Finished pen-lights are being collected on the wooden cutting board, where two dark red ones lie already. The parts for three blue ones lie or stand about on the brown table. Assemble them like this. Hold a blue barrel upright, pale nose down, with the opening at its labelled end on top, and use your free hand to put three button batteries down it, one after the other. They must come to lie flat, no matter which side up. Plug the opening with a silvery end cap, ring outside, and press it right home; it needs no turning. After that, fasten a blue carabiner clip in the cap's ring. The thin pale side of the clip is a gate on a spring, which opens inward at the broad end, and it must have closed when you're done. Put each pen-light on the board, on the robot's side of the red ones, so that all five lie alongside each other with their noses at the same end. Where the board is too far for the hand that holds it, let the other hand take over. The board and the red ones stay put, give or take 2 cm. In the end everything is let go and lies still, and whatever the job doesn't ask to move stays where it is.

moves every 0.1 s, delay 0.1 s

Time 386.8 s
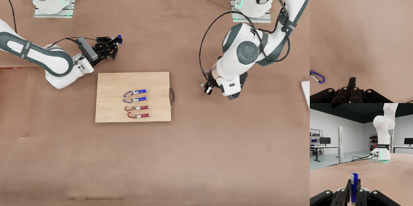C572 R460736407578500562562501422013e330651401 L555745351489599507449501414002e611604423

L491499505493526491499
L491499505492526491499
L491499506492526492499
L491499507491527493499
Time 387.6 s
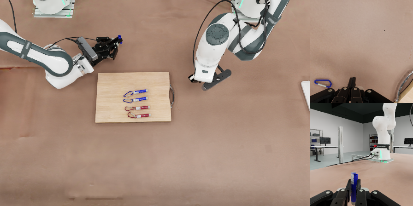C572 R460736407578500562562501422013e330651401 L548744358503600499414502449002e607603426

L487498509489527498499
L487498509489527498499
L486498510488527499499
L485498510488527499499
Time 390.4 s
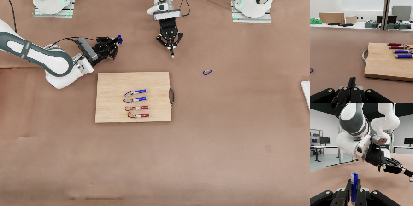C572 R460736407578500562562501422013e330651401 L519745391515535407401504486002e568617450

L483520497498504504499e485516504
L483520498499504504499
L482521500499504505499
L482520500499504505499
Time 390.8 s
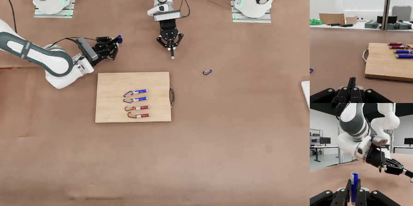C572 R460736407578500562562501422013e330651401 L520746390515534407401505485002e567617450

L482520500499504505499
L482519500499504505499
L482519500499504505499
L482518500499504505499
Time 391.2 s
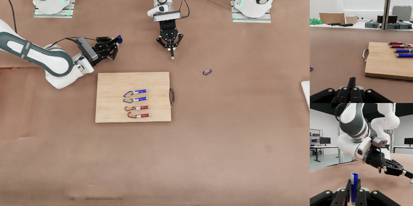C572 R460736407578500562562501422013e330651401 L520747390516534407401504485002e566618450

L482518500499504505499
L482517500499504505499
L482517500499504505499
L485516500500504504499
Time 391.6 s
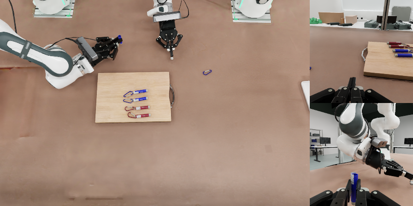C572 R460736407578500562562501422013e330651401 L518748390514534407401503486002e566619451

L490512500500503502499
L495507500
L498503500
L500503500
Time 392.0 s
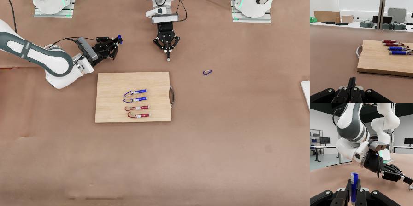C572 R460736407578500562562501422013e330651401 L515751390511533406401500489002e563622451

L501503501
L501503501
L501503501
L501503501
L501503501
L501503501
L501503501
L501503501
L501503501
L501503501
L501503501
L501503501
L501502501
L501501501
L501501501502500500532
L501501501502500500532
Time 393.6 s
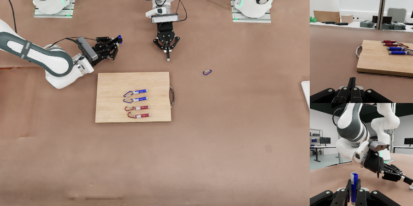C572 R460736407578500562562501422013e330651401 L515751390510533406401500489002e563622451

L501501501502500500532
L503497498500499500518
L504495497
L503494497
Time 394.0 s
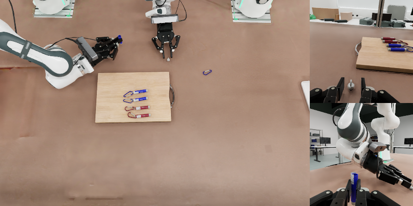C572 R460736407578500562562501422013e330651401 L514753391510535407401500490034e563622451

L503494498
L502494499
L501494501
L500494501
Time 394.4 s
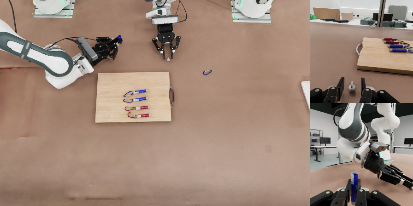C572 R460736407578500562562501422013e330651401 L515752390511535407401500489034e563622451

L500495502
L500496502
L500496502
L500497502
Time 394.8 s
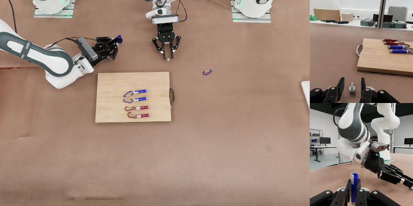C572 R460736407578500562562501422013e330651401 L515752390511534407401500489034e563622451

L501494501505500500500
L501492501510500501500
L503491501518500501500
L506490500525500501500
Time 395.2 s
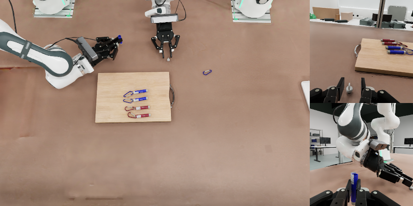C572 R460736407578500562562501422013e330651401 L513751390509537408401498489034e565620450

L510491500529500501500
L511493501530500501500
L511496503530500501500
L510500505530500501500
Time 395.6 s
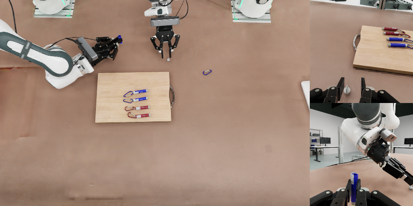C572 R460736407578500562562501422013e330651401 L513749389508560421401498489034e575611446

L508503507530501501500
L507505507529501502500
L506505506529501502500
L505505506529501502500
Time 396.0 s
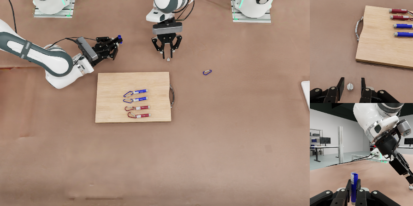C572 R460736407578500562562501422013e330651401 L514749389507581442401500488034e584606441

L503504506529502503500
L502503505528502504500
L501502505528502504500
L501502505528501505500
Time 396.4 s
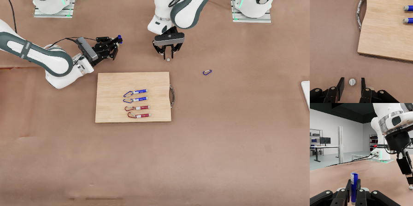C572 R460736407578500562562501422013e330651401 L515750390505594468401501487034e590605436

L499505504521501504491
L497508502513501504491
L495513502507501502492
L492517506505501502500
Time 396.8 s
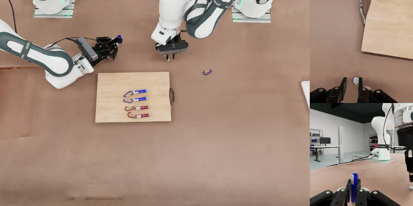C572 R460736407578500562562501422013e330651401 L517749390503599485401501488025e595605431

L491517507505501502500
L491516504504501502500
L491513502504501502500
L491510500503501502500
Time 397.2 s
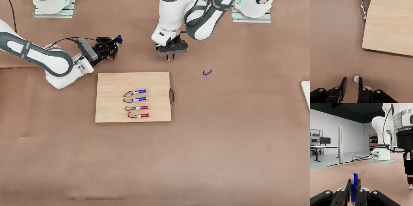C572 R460736407578500562562501422013e330651401 L517752391503599487401502488025e594606430

L491509499503501502500
L491508499503501502500
L491508499503501502500
L492508499502500502500
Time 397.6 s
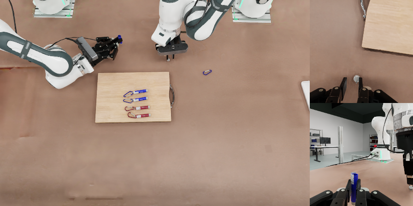C572 R460736407578500562562501422013e330651401 L517752392503599488401501488025e594606430

L494507498
L497504498
L499502498
L501499498
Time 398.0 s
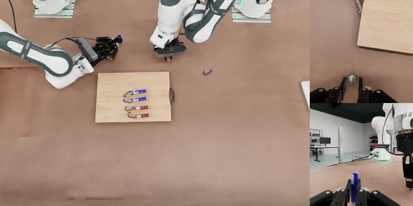C572 R460736407578500562562501422013e330651401 L515754392501599490401500489025e593608428

L502498498
L502497500
L502497500
L501497501
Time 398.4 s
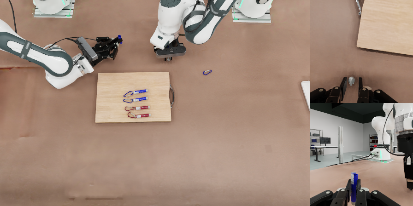C572 R460736407578500562562501422013e330651401 L515755391501599490401500488025e592608427

L501497501
L501497501
L501497501
L502497501
L502497501
L502497500
L502498500
L503498500
L503499500
L503500501
L503500502
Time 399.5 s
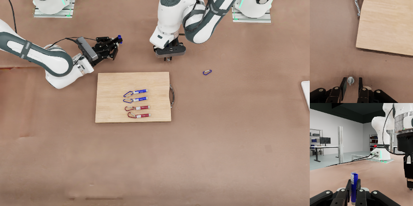C572 R460736407578500562562501422013e330651401 L514754391501599489401499489025e593608428

L503501502
L502500501
hold
hold
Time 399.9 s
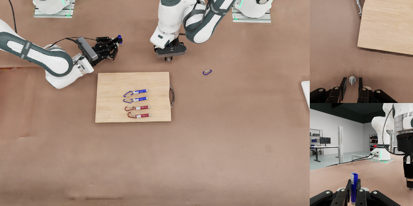C572 R460736407578500562562501422013e330651401 L515754391501599489401500489025e593608428

hold
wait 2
L500500500501500500475
L500500500501500500475
L500500500500500500477
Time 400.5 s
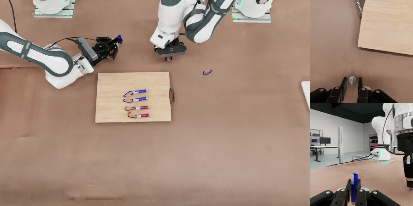C572 R460736407578500562562501422013e330651401 L515754391501599489401500488015e593608428

L500500500500501500494
hold
hold
hold
hold
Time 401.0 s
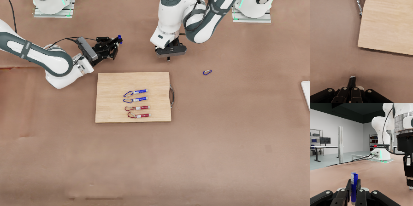C572 R460736407578500562562501422013e330651401 L515754391501599490401500488002e593608428

hold
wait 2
L500487500
L500474500
L499464501501506500498
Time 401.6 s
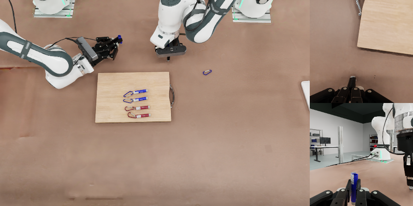C572 R460736407578500562562501422013e330651401 L515753391501599490401500489002e593607429

L499457501501512499498
L492458504501518499498
L485462507502521499498
L474468510502523500498
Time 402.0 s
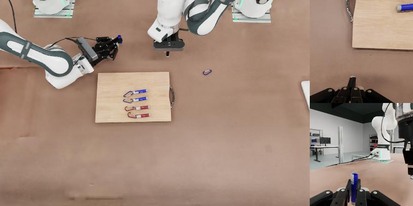C572 R460736407578500562562501422013e330651401 L513742391500600490400500502002e597603433

L465472511503524500498
L458475510503524500498
L455475509504524500498
L452476508504523500498
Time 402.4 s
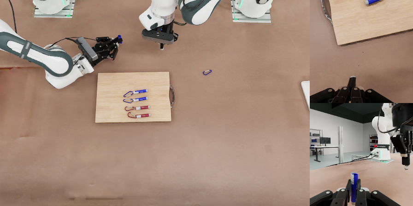C572 R460736407578500562562501422013e330651401 L506733395499600491404501528002e598601436

L450479508505523500498
L448481508506523500498
L446484509506524499498
L444487510507524499498
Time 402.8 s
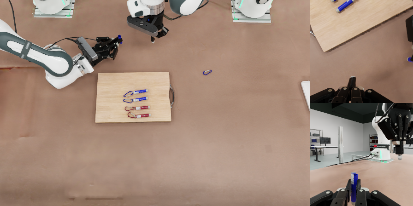C572 R460736407578500562562501422013e330651401 L497724398498600491413503549002e597601436

L443489510506524499498
L442493508506524499498
L442497506505524499498
L441504504504524499498
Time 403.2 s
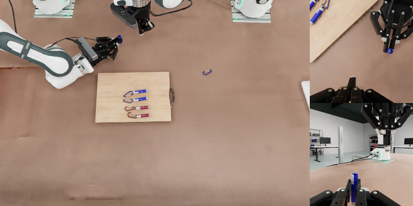C572 R460736407578500562562501422013e330651401 L484717403498600496431502572002e592606432

L442509503504522499498
L453512500503516499498
L458515499503513499498e465538484
L463515497502512499498
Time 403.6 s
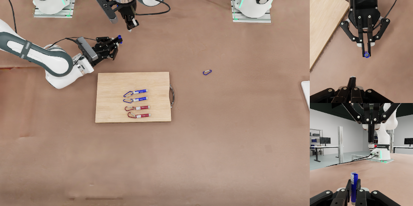C572 R460736407578500562562501422013e330651401 L472716407499600498449501586002e584613429

L466514495501511499498
L470514493500510499498
L475513492500506499498
L480516490500503499498
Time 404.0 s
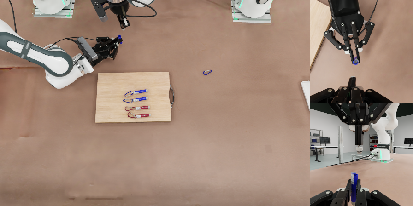C572 R460736407578500562562501422013e330651401 L465718409499600500460500592002e579618427

L484518489
L487520488
L488520489
L488520489
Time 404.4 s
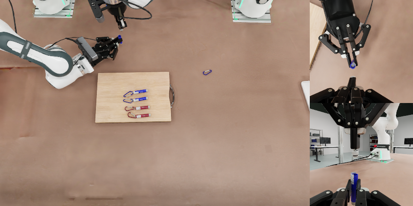C572 R460736407578500562562501422013e330651401 L463719410500600501462499593002e577620427

L488519489
L488516489
L488514489
L488512489
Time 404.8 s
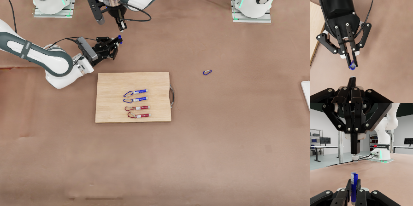C572 R460736407578500562562501422013e330651401 L463722410501600501462499593002e576621426

L488511489
L488511491
L490508494
L493504497
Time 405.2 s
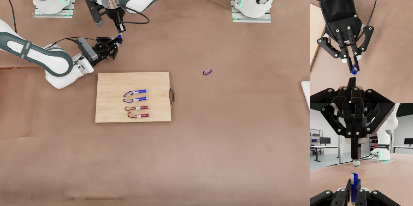C572 R460736407578500562562501422013e330651401 L462724408501600500463500593002e574623426

L497500498
L500496499
L503495500
L504496501
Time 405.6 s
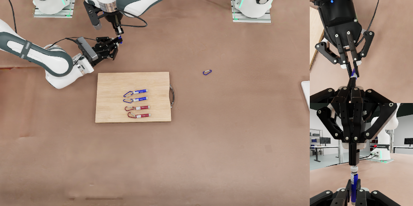C572 R460736407578500562562501422013e330651401 L459726406500600501462499592002e573626425

L505497502
L505497502
L505497502
L504497501
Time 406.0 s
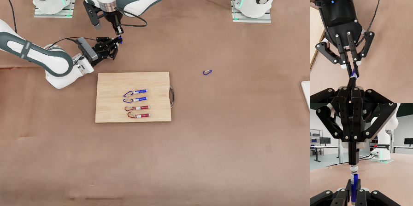C572 R460736407578500562562501422013e330651401 L459725407500600501461499592002e573626425

L504497501
L504498501
L503499501
L503500501
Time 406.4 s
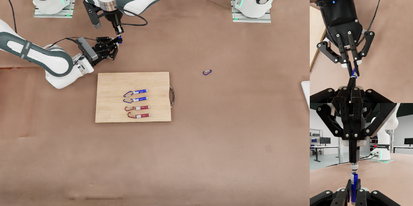C572 R460736407578500562562501422013e330651401 L459725407500600500461500592002e573626425

L503501501
L502501500
hold
hold
